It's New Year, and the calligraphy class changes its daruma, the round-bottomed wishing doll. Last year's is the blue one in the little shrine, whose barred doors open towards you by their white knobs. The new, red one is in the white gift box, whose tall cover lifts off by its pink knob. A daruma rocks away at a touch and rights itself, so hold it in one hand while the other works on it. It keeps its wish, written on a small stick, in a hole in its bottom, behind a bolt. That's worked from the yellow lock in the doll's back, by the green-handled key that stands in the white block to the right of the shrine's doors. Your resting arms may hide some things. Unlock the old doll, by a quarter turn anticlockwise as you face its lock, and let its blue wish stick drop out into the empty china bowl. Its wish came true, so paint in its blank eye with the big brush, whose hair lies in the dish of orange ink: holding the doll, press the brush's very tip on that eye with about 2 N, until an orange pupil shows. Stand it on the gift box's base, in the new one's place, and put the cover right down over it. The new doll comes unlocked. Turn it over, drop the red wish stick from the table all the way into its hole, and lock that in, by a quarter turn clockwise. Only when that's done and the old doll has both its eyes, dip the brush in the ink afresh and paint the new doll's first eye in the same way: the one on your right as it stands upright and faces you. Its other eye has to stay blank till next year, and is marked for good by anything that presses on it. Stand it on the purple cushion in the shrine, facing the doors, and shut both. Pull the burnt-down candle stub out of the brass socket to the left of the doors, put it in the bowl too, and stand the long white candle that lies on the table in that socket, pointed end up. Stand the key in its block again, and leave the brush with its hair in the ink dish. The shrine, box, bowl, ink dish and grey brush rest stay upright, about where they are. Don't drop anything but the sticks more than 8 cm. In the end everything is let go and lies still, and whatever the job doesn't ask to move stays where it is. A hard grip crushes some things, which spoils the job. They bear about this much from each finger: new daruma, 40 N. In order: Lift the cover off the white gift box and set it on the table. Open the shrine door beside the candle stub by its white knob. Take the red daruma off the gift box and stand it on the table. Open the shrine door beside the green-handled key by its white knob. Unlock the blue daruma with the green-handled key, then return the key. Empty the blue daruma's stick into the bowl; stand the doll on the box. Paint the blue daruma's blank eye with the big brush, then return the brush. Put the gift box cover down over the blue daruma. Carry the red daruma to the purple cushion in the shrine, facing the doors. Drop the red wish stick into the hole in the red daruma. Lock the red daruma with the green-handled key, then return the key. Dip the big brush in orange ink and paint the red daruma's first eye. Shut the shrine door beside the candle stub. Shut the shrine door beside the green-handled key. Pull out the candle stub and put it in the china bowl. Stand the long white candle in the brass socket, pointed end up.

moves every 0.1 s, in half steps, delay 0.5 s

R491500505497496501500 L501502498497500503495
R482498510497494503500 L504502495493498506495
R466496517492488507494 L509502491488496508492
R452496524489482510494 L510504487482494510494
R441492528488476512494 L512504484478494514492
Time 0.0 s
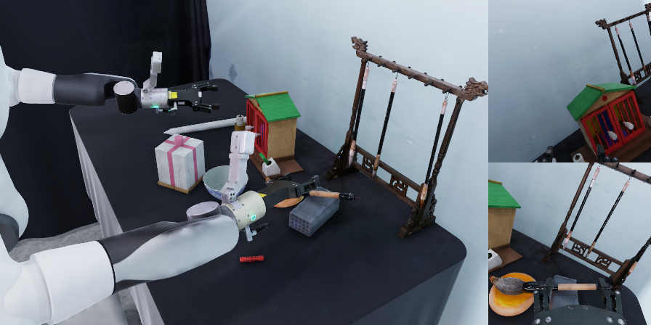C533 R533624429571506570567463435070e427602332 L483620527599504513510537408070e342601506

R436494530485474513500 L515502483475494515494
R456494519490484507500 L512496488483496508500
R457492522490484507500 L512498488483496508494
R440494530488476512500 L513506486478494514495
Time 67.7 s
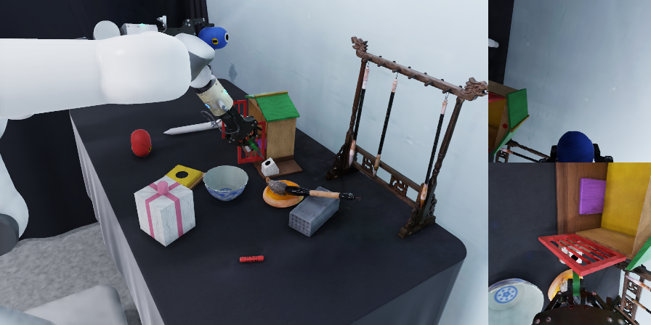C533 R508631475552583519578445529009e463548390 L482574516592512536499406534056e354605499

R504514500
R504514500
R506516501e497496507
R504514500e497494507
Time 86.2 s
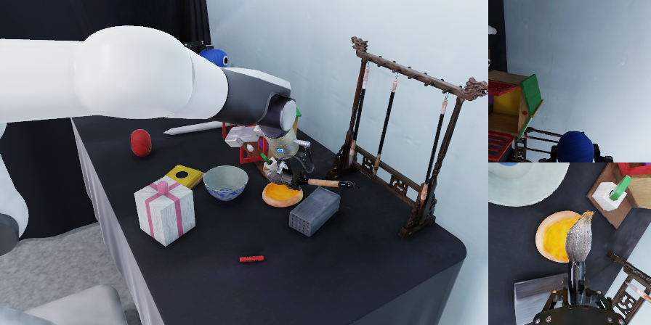C533 R534637446531587538543451576022e469542366 L482588502598504521500402518056e343606497

R493464472498490499490e495486458 L498540471509510500490
R477458459497482501490e492480441 L498546457514516498490
R478448452501484503490 L497564450515518500490
R490464469500492500490 L497540472511510501490
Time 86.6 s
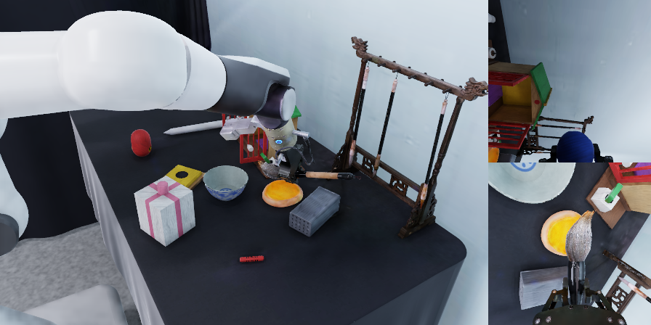C533 R531631442528588539541452578022e469538361 L482595495599501513500401511056e340606497

R492470470500490500490 L498538471511510501490
R481466465499484502490 L500546458514516498490e503504493
R483458455499486502490 L498560451515518500490e506504492
R493470472500492500490 L500536471507510499490
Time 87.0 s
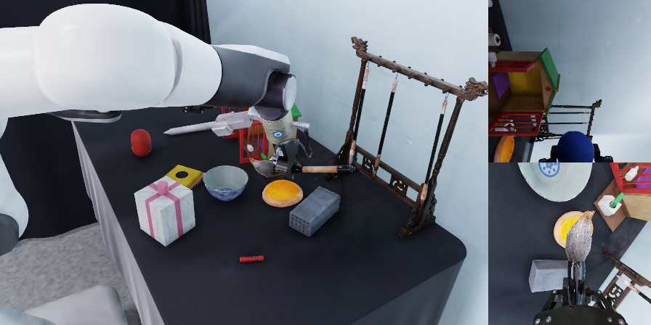C533 R527624436523589540533454582022e467534352 L482603488600499503499400502056e338605497

R497476479500494500490 L501536470511512501490
R487478476499490502490 L502544457519518498490
R494480480 L501538465515514500490
R501488487 L504530478516512503490
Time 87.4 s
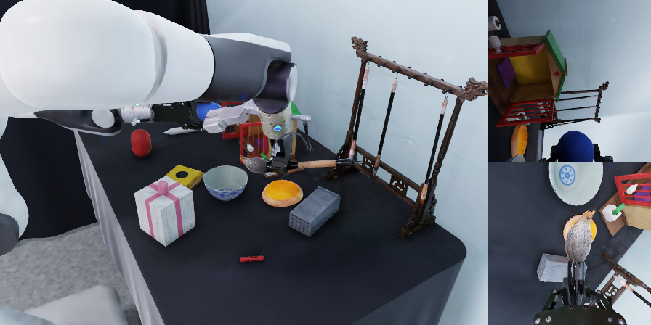C533 R522617428516589542524455586022e465530344 L482614479600498491498400491056e338605497

R501494494 L507526475523514502490
R503498495 L509522484527514504490
R503498497 L509514491527514504490
R503498497 L511510496529512504490
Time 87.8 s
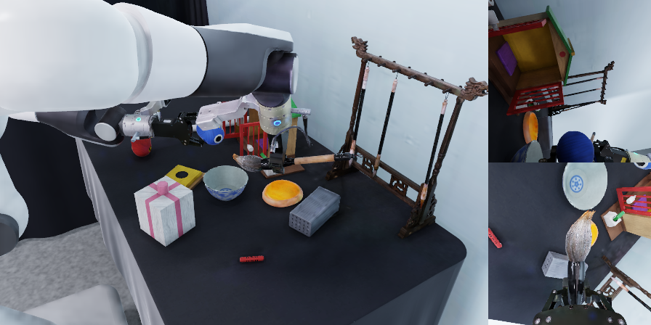C533 R520613425514589543520455587022e463528339 L481621472598499482496402483056e340605498

R503498497 L511510494529512504490
R503498497 L511506494529512504490
R503498497 L509506495529512504490
L509500495527512504490
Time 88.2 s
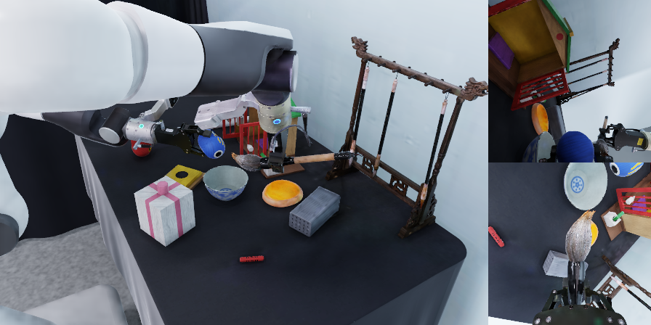C533 R520612424514589543520455587022e463528338 L483626468596506472495406465056e344604501

L510496493527512504490
L508492493527512504490
L508492493527512504490
L508492493529512504490
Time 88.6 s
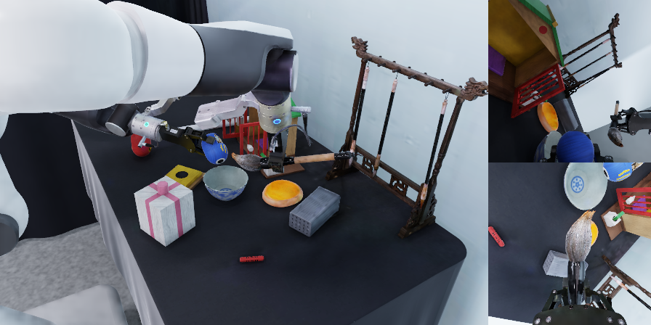C533 R520612424514589543520455587022e463528338 L485629466593516466495416446056e348601506

L508492493529512504490
L509488491528514502490
L509490491528512502490
R497502505 L510488493527512504490
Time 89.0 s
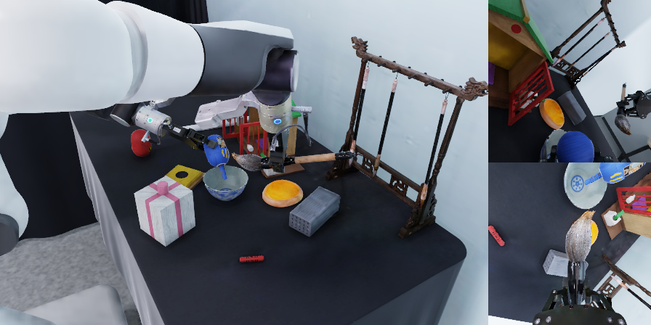C533 R520612424514589543520455587022e463528338 L486629465589526462493426433056e352598509

R497504512 L509488489527512504490
R491506524 L509484489530512503490
R489510534 L507484485527514504490
R486510540 L508482488523512502490
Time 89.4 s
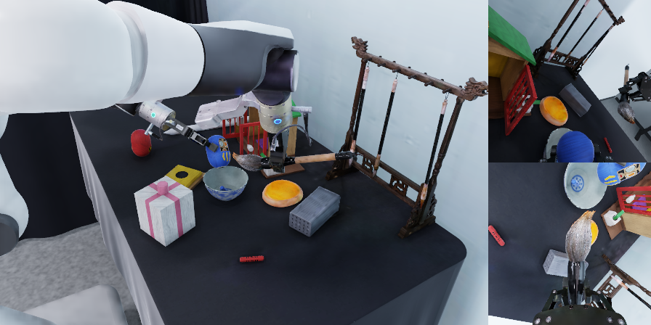C533 R520612424514589543520455587022e463528338 L487628463584538461488444418056e358594513

R487512538 L509486491521508503490
R489510533e509514519 L507488490517508501490
R493506521e507514510 L506490492509504500490
R492506516 L504494495506504501490
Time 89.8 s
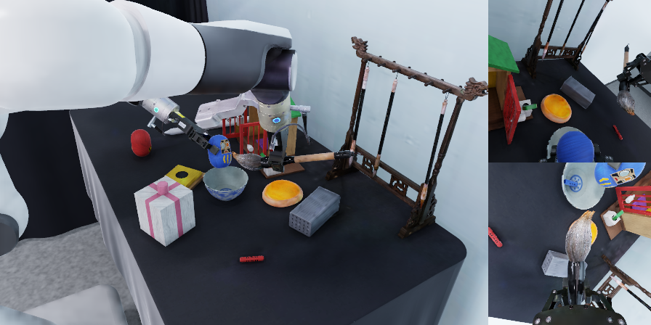C533 R520612426514590542520456587022e463528340 L488627461579548462482459411056e363591515

R492506516 L503496495508504502490
R492506518 L503494497509504500490
R494506517 L503494495509504500490
R496504514 L503494495506502501490
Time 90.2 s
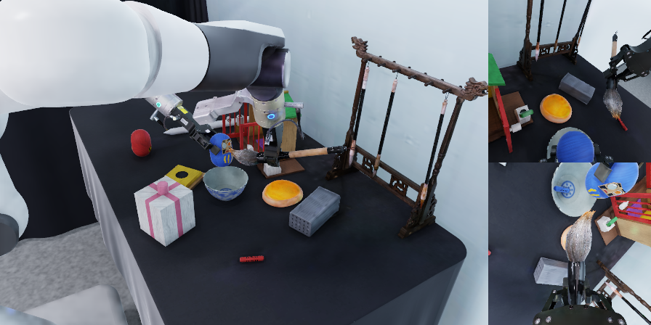C533 R518614433514589543520455587022e465529344 L490625460576555465478471407056e368588516

R494504513 L504494495506502501490
R493504515 L503496495506504501490
R494504513 L502496496
R496502509
